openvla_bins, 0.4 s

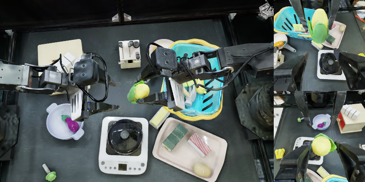R 7 1 670, -84 28 46, -8 -91 41, 47. L -60 11 678, 82 17 55, 7 92 -39, 55. Camera 890, -1 -40 -92

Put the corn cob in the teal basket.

161 121 145 125 167 121 174 99 136 141 142 106 164 239
